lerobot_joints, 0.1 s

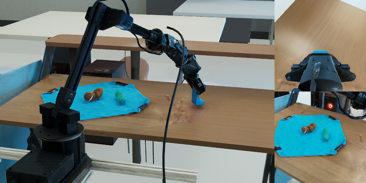R joints -24 31 -9 -25 40 49, 419 -235 58, 30 -48 -83, -84 -54 0, 30. Camera -774 -407 453, 91 27 -32, 29 -96 0
{"j1.pos": -23.9, "j2.pos": 31.3, "j3.pos": -8.5, "j4.pos": -25.3, "j5.pos": 39.9, "j6.pos": 49.3, "grip.pos": 58}

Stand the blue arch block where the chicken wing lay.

{"j1.pos": -24.0, "j2.pos": 29.5, "j3.pos": -7.4, "j4.pos": -25.7, "j5.pos": 38.1, "j6.pos": 50.4, "grip.pos": 22}
